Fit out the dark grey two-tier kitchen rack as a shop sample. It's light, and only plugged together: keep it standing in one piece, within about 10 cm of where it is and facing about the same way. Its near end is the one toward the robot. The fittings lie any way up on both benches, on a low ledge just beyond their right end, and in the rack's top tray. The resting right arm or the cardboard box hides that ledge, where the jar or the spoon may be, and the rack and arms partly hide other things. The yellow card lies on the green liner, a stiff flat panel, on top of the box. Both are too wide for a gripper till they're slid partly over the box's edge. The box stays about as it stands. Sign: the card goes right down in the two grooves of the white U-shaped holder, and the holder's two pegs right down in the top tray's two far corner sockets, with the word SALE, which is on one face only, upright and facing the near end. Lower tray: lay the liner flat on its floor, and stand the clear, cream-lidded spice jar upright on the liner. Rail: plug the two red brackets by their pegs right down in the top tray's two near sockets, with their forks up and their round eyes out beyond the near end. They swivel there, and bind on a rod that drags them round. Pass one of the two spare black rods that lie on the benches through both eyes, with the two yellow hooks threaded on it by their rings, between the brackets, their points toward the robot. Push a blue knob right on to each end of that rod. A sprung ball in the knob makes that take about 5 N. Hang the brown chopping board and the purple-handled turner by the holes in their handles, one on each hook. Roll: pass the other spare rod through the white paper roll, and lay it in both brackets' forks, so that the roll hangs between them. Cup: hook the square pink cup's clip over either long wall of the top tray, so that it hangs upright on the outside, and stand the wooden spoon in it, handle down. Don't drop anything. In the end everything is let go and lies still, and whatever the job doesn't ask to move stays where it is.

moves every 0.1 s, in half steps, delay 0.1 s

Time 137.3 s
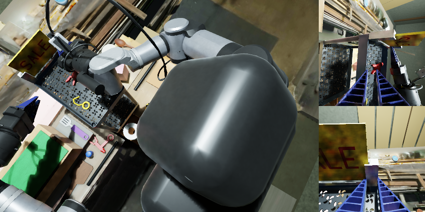C580 R405663343423531556558500581024e517639332 L392661291510549587516413547019e436632195

R506518497
R506516497
R506516497
R506516497
R506516497
R506516497
R500500500500500500490
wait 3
R500502500500500500518
R500502500500500500518
R500502500500500500515
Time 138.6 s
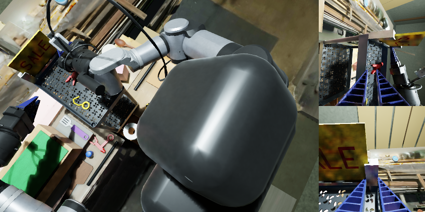C580 R405663343423531556558500581032e517640332 L392661291510549587516413547019e436632195

hold
hold
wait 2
R518490487
R536482475
R550478462497498494500
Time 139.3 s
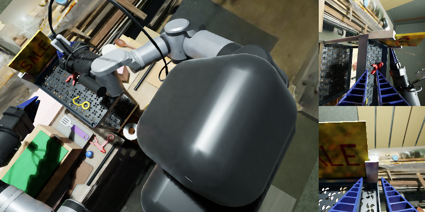C580 R407662341423531556559500581041e517640332 L392661291510549587516413547019e436632195

R559480454495498488500
R553488448484494471500
R545502448474490454500
R536492448470488449500
R538496444468488448500
